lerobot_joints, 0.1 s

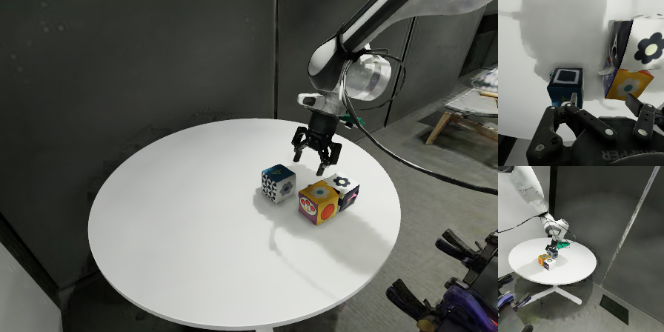R joints -8 33 7 -110 27 138 -111, 620 55 113, 0 36 -93, -100 0 0, 88. Camera 197 529 549, 69 -45 -56, -57 -82 -5
{"j1.pos": -7.6, "j2.pos": 33.0, "j3.pos": 7.3, "j4.pos": -109.8, "j5.pos": 27.2, "j6.pos": 138.5, "j7.pos": -110.7, "grip.pos": 100}

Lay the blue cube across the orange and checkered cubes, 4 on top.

{"j1.pos": 2.6, "j2.pos": 36.9, "j3.pos": 1.1, "j4.pos": -102.9, "j5.pos": 17.1, "j6.pos": 139.4, "j7.pos": -95.6, "grip.pos": 100}
